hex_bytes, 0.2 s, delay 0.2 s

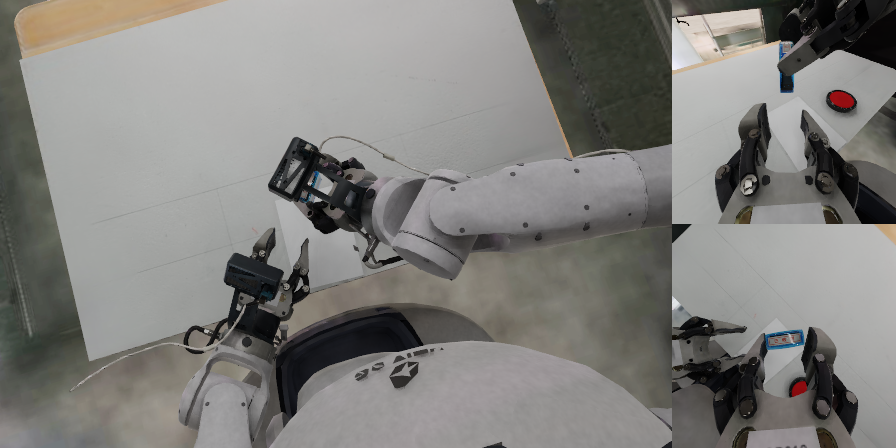R -36 831 187, -62 71 33, 46 -1 89, 49. L -64 872 122, 33 17 93, 94 -1 -33, 41. Camera 951, 0 99 16, 100 0 0

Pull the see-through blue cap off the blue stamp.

8007FC7FD800800800B9B8038058708337FB7FDAEF
